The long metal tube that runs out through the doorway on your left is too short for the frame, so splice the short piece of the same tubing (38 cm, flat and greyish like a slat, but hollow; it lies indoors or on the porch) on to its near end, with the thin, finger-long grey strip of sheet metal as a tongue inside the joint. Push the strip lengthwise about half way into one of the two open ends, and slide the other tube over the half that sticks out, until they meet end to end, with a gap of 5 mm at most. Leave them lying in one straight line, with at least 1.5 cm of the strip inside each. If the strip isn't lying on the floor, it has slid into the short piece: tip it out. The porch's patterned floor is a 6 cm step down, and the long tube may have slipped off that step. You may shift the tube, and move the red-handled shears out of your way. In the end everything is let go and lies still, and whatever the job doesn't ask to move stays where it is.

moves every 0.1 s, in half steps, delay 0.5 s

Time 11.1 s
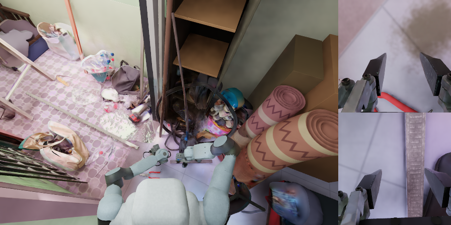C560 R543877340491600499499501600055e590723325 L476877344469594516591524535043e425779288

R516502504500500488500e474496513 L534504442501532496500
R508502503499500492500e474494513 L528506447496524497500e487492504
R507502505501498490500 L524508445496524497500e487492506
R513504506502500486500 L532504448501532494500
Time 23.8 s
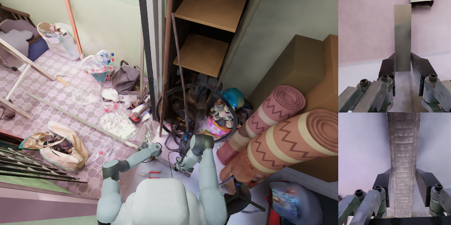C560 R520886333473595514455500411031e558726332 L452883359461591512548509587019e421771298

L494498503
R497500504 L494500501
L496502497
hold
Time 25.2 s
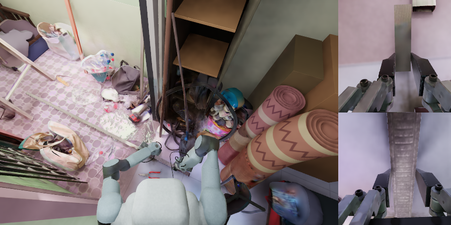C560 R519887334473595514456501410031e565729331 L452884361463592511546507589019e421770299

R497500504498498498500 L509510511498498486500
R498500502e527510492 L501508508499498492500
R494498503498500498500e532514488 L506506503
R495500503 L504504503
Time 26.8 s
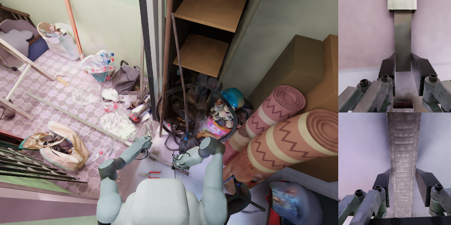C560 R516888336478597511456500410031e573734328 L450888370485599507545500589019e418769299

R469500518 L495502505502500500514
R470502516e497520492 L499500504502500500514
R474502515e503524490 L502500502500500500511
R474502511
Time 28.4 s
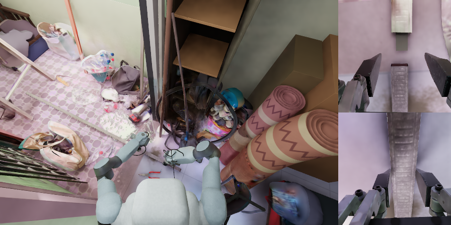C560 R500889344478597511457501410031e569744325 L446878372483598506544502590055e413766299

L506488499
R500500502 L505490497498500502500
L502494498e499490510
Re507508495 Le499492508
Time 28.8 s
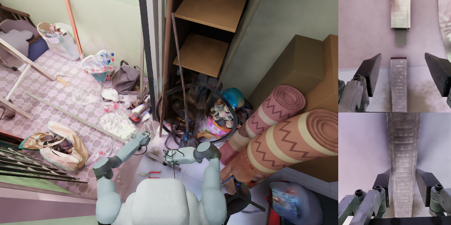C560 R499889344478597511457500410031e571745324 L448875371484598506544502590055e412765299

Re507508495
hold
hold
hold
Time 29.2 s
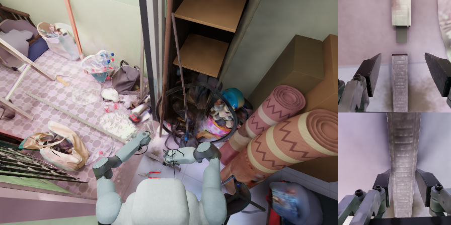C560 R499889344478597511457500410031e571746323 L448873370483598505544503590055e412765299

hold
hold
hold
hold
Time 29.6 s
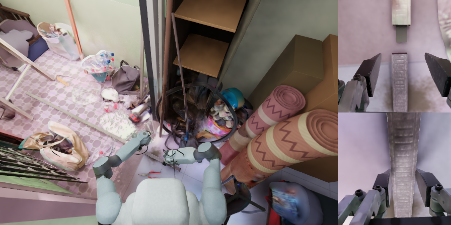C560 R499889344478597511457500410031e571747323 L448873371483598504544504590055e412764300

R495500503
R489500509
R484500512
R482500510
R482500510
R481500507
R485500504
R490500503e499512494
R489500505e499512494
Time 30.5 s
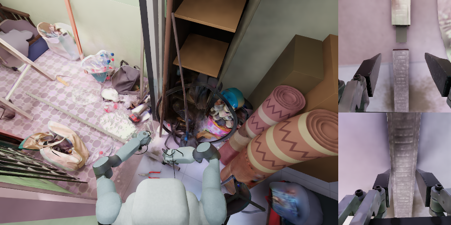C560 R497889346479597511457501410031e569747323 L448873371483598505544504590055e412764300

R487500504
R491500505
R490500503
R490500503
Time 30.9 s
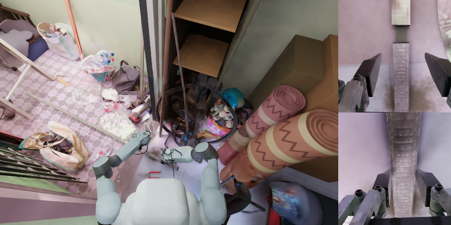C560 R494889347479597511457501410031e567748323 L448873371483598505544504590055e412764300

R492500501
hold
hold
hold
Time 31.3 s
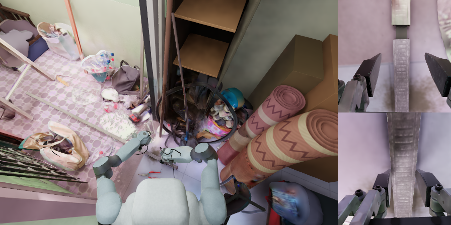C560 R493889348479597511457500410031e567749322 L448873371483598505544504590055e412764300

R492500503
R483500508
R481500509
R482500510
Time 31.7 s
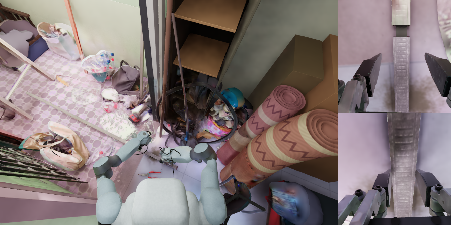C560 R492889349479597511457501410031e565749322 L448873371483598505544504590055e412764300

R487500508
R489500507
R494500503
R495500503
R496500501500502500515
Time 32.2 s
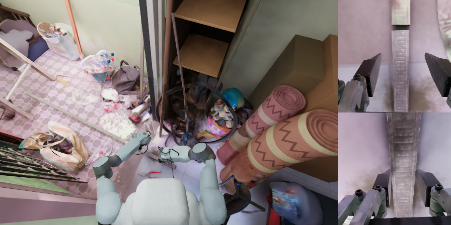C560 R489889350479597511457500410031e563750323 L448873371483598505544504590055e412764300

R498500502500502500515
R500500500500500500512
hold
hold
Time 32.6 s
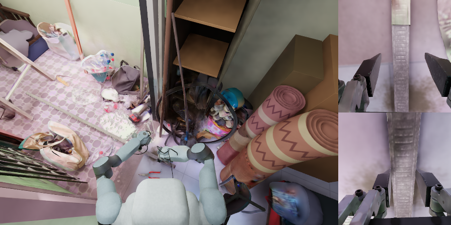C560 R487889351479597511457500410031e562750323 L448873371483598505544504590055e412764300

hold
hold
hold
hold
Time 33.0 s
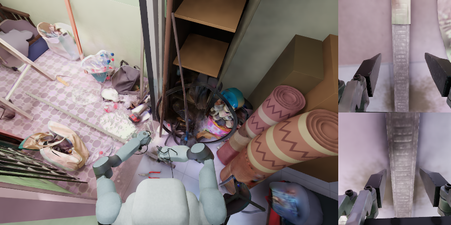C560 R487889351479597511456500410045e562750323 L448873371483598505544504590055e412764300

R511468495500500500509
R521436491500500500509
R534414485500500500513
R538410473500500502509
R545412466500498502512
R547416466500498502508
R532436474500498502507e537430511
R519456480e510438514
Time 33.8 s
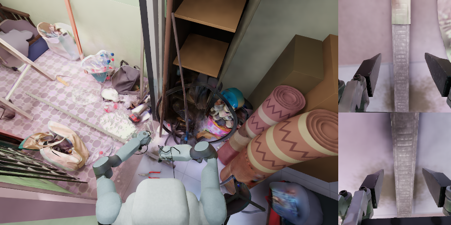C560 R492879350480597511456501410056e570743324 L448873371483598505544504590055e412764300

R511478491
R506494497
hold
hold
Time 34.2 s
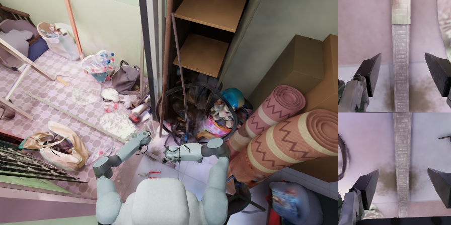C560 R501864344478597511455500411068e583733325 L448873371483598505544504590055e412764300

hold
hold
hold
hold
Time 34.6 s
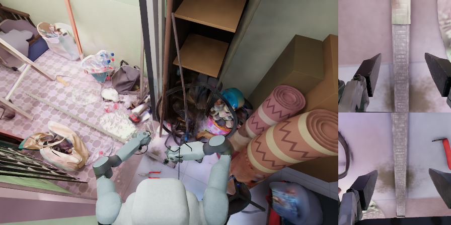C560 R503862343479597511457501410069e584727326 L448873371483598505544504590055e412764300

hold
hold
hold
hold
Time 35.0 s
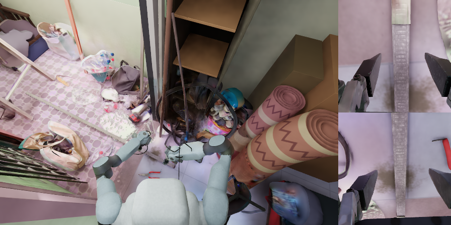C560 R503862343479597511457501410069e584727326 L448873371483598505544504590055e412764300

hold
hold
hold
hold
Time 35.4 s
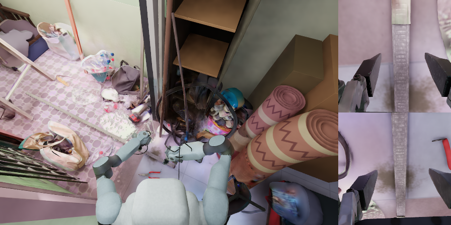C560 R503862343479597511457501410069e584727326 L448873371483598505544504590055e412764300

done
